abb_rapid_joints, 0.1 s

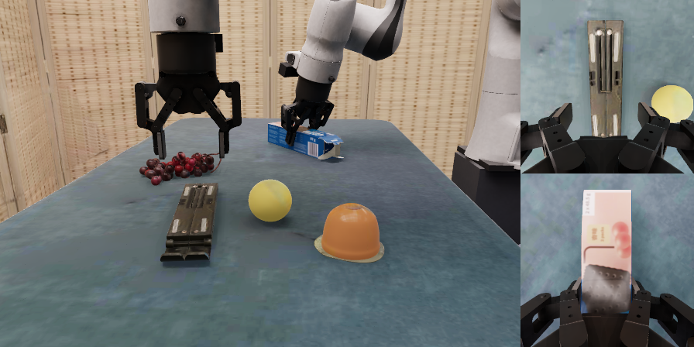R joints -17 14 4 -148 -81 166 74, 431 -319 30, 20 -28 -94, -80 -60 1, 47. L joints -9 24 -5 -115 4 139 21, 587 106 100, 0 0 -100, -99 -13 0, 74. Camera 447 668 241, 8 -95 -29, -100 -8 -1
T_ROB_R: MoveAbsJ [-16.6,14.1,3.9,-148.4,-81.5,165.9,74.4], vmax, fine, tool0;
T_ROB_R: g_MoveTo 47.1;
T_ROB_L: MoveAbsJ [-8.5,24.2,-5.4,-115.3,3.7,139.4,21.1], vmax, fine, tool0;
T_ROB_L: g_MoveTo 74.0;

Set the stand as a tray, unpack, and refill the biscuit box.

T_ROB_R: g_MoveTo 30.2;
T_ROB_L: MoveAbsJ [-8.7,25.8,-5.3,-115.3,4.0,141.1,20.9], vmax, fine, tool0;
T_ROB_L: g_MoveTo 73.7;
